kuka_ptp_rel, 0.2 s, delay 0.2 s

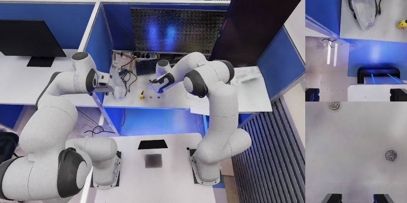R joints 17 35 7 -118 -10 154 55, 536 -61 55, 3 0 -100, 37 -93 1, 33. L joints 1 -40 -1 -157 0 115 46, 319 314 327, -5 0 -100, 0 -100 0, 78. Camera -186 16 1115, 49 -1 -87, -3 -100 -1

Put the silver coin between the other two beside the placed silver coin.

R: PTP_REL {A1 1.13, A2 3.61, A3 -0.33, A4 7.03, A5 0.39, A6 -3.21, A7 3.44}
R: GRIP(34.7)
